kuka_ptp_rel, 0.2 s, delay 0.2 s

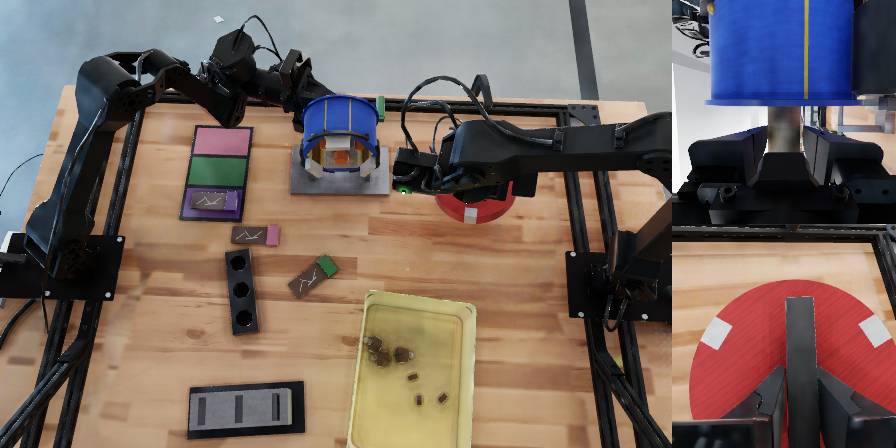R joints -13 100 71 -71 35 86, 158 -218 131, 52 -27 -81, -16 -96 21, 14. L joints 52 140 72 77 69 -97, 286 21 125, -31 -95 5, 0 -6 -100, 30. Camera -232 -10 863, 37 3 -93, 4 -100 -1

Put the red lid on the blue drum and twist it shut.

R: PTP_REL {A1 2.93, A2 0.15, A3 -0.27, A4 1.30, A5 1.54, A6 -5.80}
R: GRIP(0.0)
L: GRIP(0.0)
